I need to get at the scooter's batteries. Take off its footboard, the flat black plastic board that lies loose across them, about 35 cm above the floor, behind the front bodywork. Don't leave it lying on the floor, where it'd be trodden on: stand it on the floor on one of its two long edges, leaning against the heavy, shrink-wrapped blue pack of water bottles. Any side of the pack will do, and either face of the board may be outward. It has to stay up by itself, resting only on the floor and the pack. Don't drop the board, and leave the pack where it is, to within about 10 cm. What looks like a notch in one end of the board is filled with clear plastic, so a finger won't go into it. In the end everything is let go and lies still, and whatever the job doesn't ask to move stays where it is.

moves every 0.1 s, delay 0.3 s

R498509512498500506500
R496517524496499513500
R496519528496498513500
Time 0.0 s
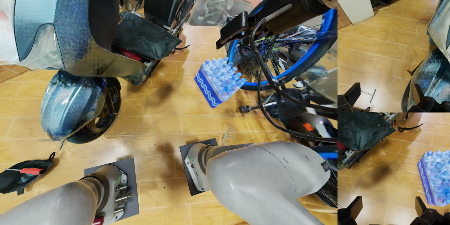C570 R552552326491589545597499523088e571503180 L371550289490588547597499522088e457493168

R495516528497499512492
R493514525497500513492
R496516523497499513494
R496518527497498513500
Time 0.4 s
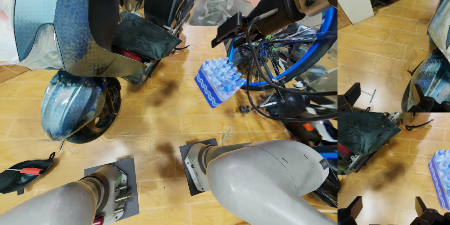C570 R550558335476588541596516523086e575495190 L371550289490588547597499522088e457493168

R494516528497499514500
R496516525497499512500
R496517527497499512492
R494515527497499514492
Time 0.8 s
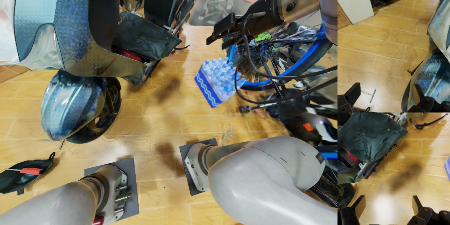C570 R549566345458583536591536522080e581488204 L371550289490588547597499522088e457493168

R497516525498499513494
R497517527497499512500
R494516528497499514500
R497516526497498512500
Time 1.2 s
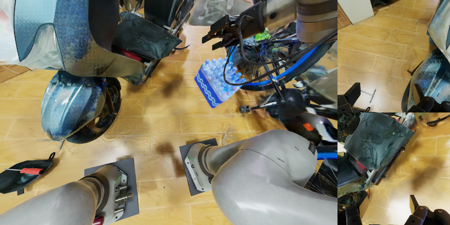C570 R548573355444576532583552521072e585484222 L371550289490588547597499522088e457493168

R497517528497499512493
R494516525496499513493
R499512521499499509494
R499508516500499506500
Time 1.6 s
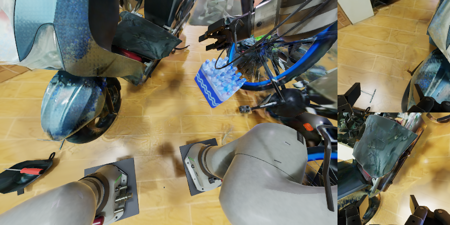C570 R546579365431567528572567518070e584482240 L371550289490588547597499522088e457493168

R497503515499500508500
R500511515498499509500
R499517522497499511500e567533525
R499518522496499511500
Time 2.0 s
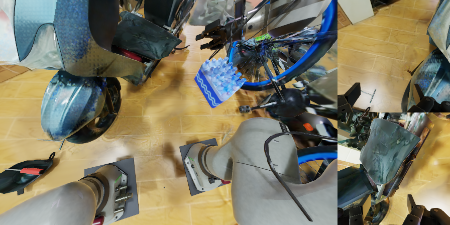C570 R545583372423558526563575518065e582483255 L371550289490588547597499522088e457493168

R500518526497500512492
R498515528496499512492
R494515525496499511494
R497519526496499512500
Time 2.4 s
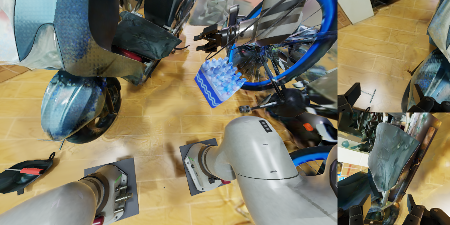C570 R545590380414546524550585515062e601496265 L371550289490588547597499522088e457493168

R500516527497499513500
R498514525497498512500e520546525
R496519526496499512492e516551527
R498516524496499512492
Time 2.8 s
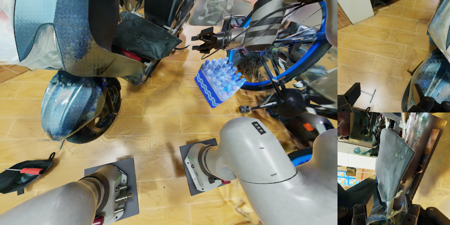C570 R543596391407531521533594510056e612512276 L371550289490588547597499522088e457493168

R499514524497499511494
R498510515498499506500
R498506511499499504500
R500503510499499505500
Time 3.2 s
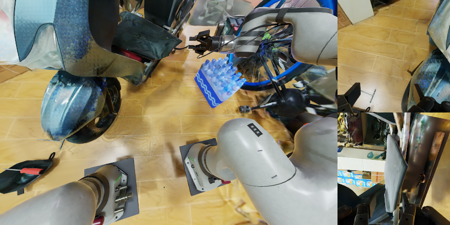C570 R542604400403515519516599506048e617529285 L371550289490588547597499522088e457493168

R500507512498500506500
R498511510498500505500
R498505507499499503500
R500501507499499503500
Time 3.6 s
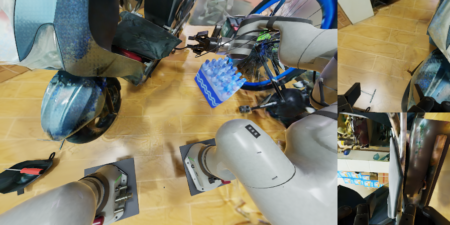C570 R541606405402508519509600504048e617538290 L371550289490588547597499522088e457493168

R500504507499499503500
R499507506499500503500
R499505507499500503500
R500502505
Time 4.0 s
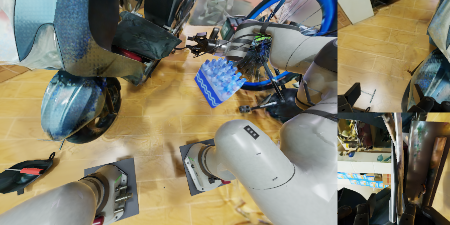C570 R541608408402503518504600503048e616544293 L371550289490588547597499522088e457493168

R500500502
hold
hold
hold
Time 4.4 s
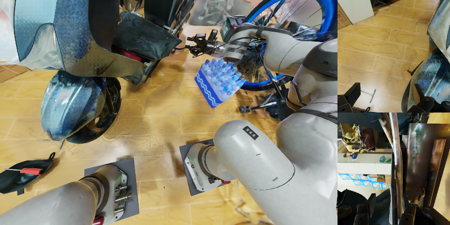C570 R541609410402501518501600502048e616548294 L371550289490588547597499522088e457493168

R488500502500499500495
R476501504500499500495
R468502507500500500494
R470502508
R485500504
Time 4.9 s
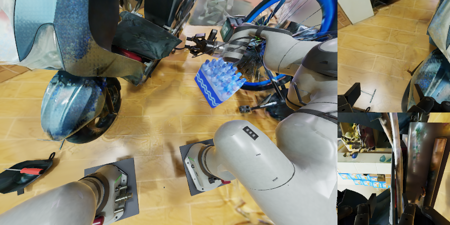C570 R537609410401501517501600502043e614548296 L371550289490588547597499522088e457493168

R489500503
R488500503
R484501504
R486502504e497507503
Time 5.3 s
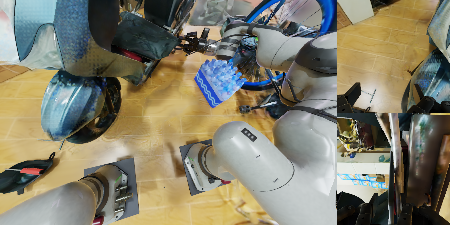C570 R528610412401501517501600502041e611549299 L371550289490588547597499522088e457493168

R495500503e501506500
R498500502501500500460
R497500501501500500460
R495499501500500500463
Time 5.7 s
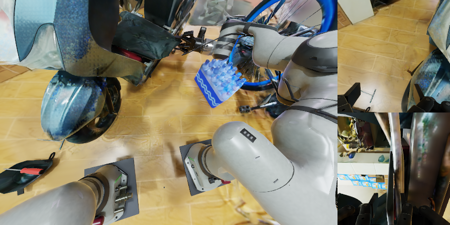C570 R523610413402501517501600502041e610549300 L371550289490588547597499522088e457493168

R497501501500500500473
R501500501500500500483
R501500501500500500491
R501500501500500500493
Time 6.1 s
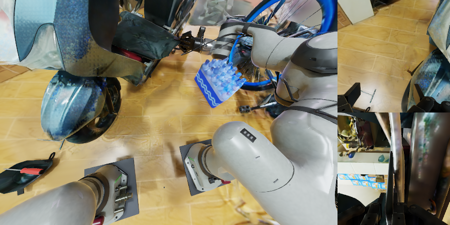C570 R521610413401501517502600502009e610550300 L371550289490588547597499522088e457493168

R501500501500500500493
R501494501502500503493
R501489501503500506493
R501490500502500505493
R501495500
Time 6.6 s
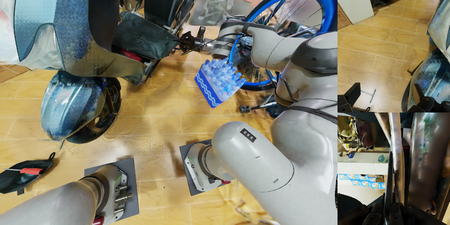C570 R522610413401501517501600503008e610551300 L371550289490588547597499522088e457493168

R499493500
R498494500
R498494500
R498495500
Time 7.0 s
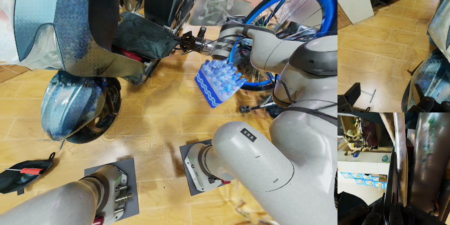C570 R522608413401497517498600505008e611552300 L371550289490588547597499522088e457493168

R499495500
R500497500
R500498500
hold
hold
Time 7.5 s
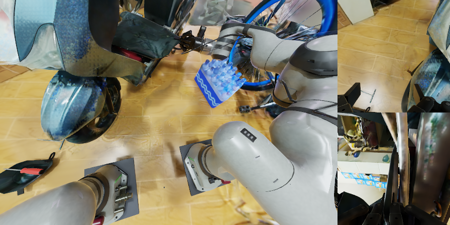C570 R522607413402496517497600505008e611552300 L371550289490588547597499522088e457493168

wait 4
R509500488500503500493
R519501477500506500493
R525501469499507500493
R524500471499506500493
R515501479499505500493
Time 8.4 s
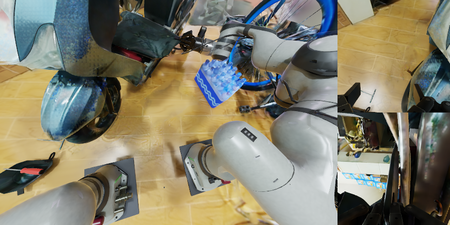C570 R525608410402496521497600505008e614550296 L371550289490588547597499522088e457493168

R510502484499504499493
R509501485500503499493
R508501490e509499487
R506502493499502499493e507500490
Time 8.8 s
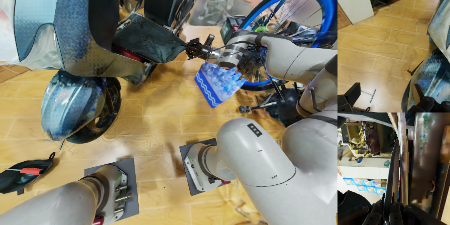C570 R533608400404496528497600504008e623545286 L371550289490588547597499522088e457493168

R504505494
R504506494498502498493
R505504494
R505504494499501497493
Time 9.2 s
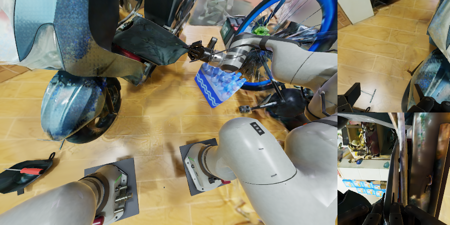C570 R535609396405497530498600503008e625543281 L371550289490588547597499522088e457493168

R504504494499501497493
R503505496
R502506498500501499531
R501508499500500499531
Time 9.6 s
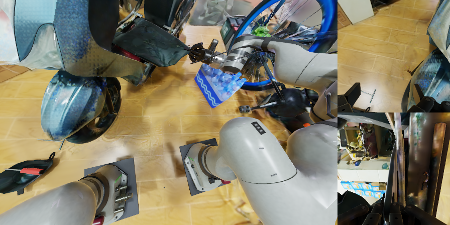C570 R537609394405499532499600501008e626542279 L371550289490588547597499522088e457493168

R501507500500500499530
R501508500500500498520
R501508500500500498511
R501508500
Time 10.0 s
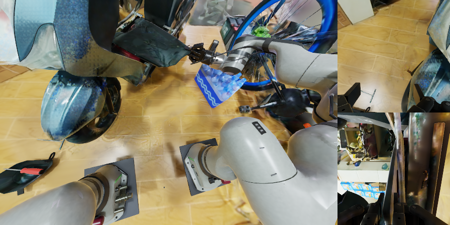C570 R537609393405498533499600501028e627542278 L371550289490588547597499522088e457493168

R501508500
R501507500
R501506500
R500503501
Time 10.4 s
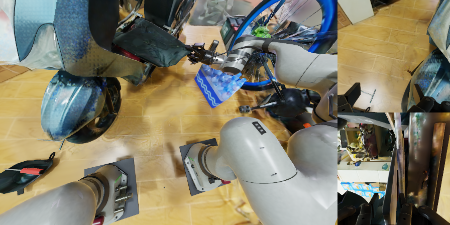C570 R537609393406498533499600502039e627542278 L371550289490588547597499522088e457493168

R500502501
hold
hold
hold
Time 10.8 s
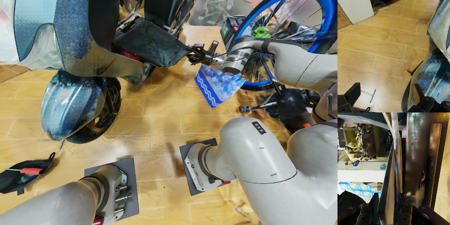C570 R537611394405500533500600502039e626542279 L371550289490588547597499522088e457493168

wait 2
R496499509499494499500
R492497519499489498500
R482497528500488498500
R476499529500491499500
R473501523500495500500
R476500522500497500500
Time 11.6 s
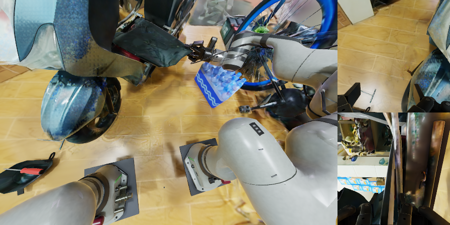C570 R534609400402502522503600501039e622544286 L371550289490588547597499522088e457493168

R483499514
R480499515e490512512
R480500517e490515511
R482500515
